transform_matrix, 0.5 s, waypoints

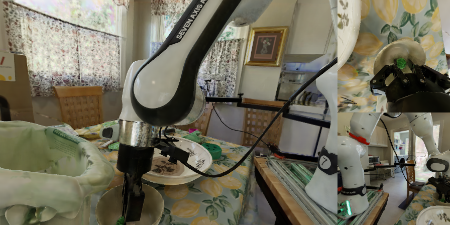R 531 188 33, 0 26 -97, -45 86 23, 44. Camera 424 465 346, 14 -97 -22, -98 -16 8
matrix: -0.891 -0.454 -0.003 0.531 -0.439 0.861 0.256 0.188 -0.113 0.230 -0.967 0.033; gripper: 0.044

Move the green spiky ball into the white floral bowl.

matrix: -0.881 -0.472 0.018 0.535 -0.453 0.855 0.252 0.187 -0.135 0.214 -0.967 0.029; gripper: 0.000
